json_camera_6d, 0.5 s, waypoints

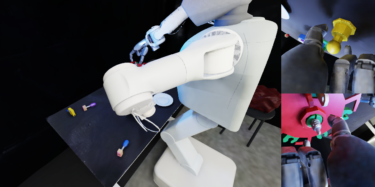R -26 -233 943, -15 89 44, 78 38 -50, 60, tips -54 -60 203, -53 -132 204, -26 -75 100, -5 -78 93, 13 -85 83. L -32 73 870, 15 37 92, -95 -20 24, 53, tips -49 66 199, -48 128 200, -25 77 99, -4 79 94, 15 84 84. Camera 622, 0 -79 -62
{"right": {"position": [-0.026, -0.233, 0.943], "rotation": [0.607, -0.265, 0.749, 0.779, 0.382, -0.497], "gripper": 0.060, "thumb": [-0.054, -0.060, 0.203], "index": [-0.053, -0.132, 0.204], "middle": [-0.026, -0.075, 0.100], "ring": [-0.005, -0.078, 0.093], "little": [0.013, -0.085, 0.083]}, "left": {"position": [-0.032, 0.073, 0.870], "rotation": [-0.275, 0.904, -0.326, -0.950, -0.203, 0.237], "gripper": 0.053, "thumb": [-0.049, 0.066, 0.199], "index": [-0.048, 0.128, 0.200], "middle": [-0.025, 0.077, 0.099], "ring": [-0.004, 0.079, 0.094], "little": [0.015, 0.084, 0.084]}}

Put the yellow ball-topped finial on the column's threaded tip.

{"right": {"position": [-0.026, -0.232, 0.943], "rotation": [0.603, -0.271, 0.751, 0.783, 0.383, -0.490], "gripper": 0.063, "thumb": [-0.054, -0.061, 0.203], "index": [-0.052, -0.132, 0.204], "middle": [-0.026, -0.076, 0.100], "ring": [-0.005, -0.078, 0.093], "little": [0.013, -0.085, 0.083]}, "left": {"position": [-0.030, 0.078, 0.876], "rotation": [-0.261, 0.904, -0.338, -0.954, -0.188, 0.234], "gripper": 0.055, "thumb": [-0.049, 0.066, 0.199], "index": [-0.048, 0.128, 0.200], "middle": [-0.025, 0.077, 0.099], "ring": [-0.004, 0.079, 0.094], "little": [0.015, 0.084, 0.084]}}
